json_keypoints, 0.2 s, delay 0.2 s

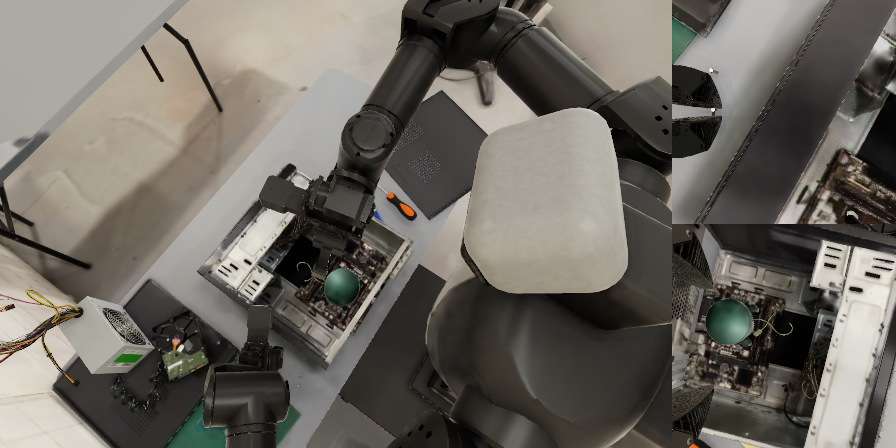R 314 29 254, 8 2 -100, 24 -97 0, 92. L 328 268 13, 12 -21 -97, -87 -50 0, 6. Camera 179 203 985, 20 -29 -93, -82 -57 0
{"right": {"points": [303.7, 26.3, 373.1, 300.3, 83.2, 253.6, 327.5, -25.4, 253.6]}, "left": {"points": [312.9, 294.2, 129.5, 316.6, 262.0, 13.2, 339.1, 274.8, 13.3]}}

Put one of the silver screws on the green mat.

{"right": {"points": [303.6, 26.3, 373.1, 300.2, 83.4, 253.6, 327.5, -25.6, 253.6]}, "left": {"points": [314.1, 297.9, 140.3, 320.4, 267.6, 23.9, 337.7, 277.5, 24.0]}}
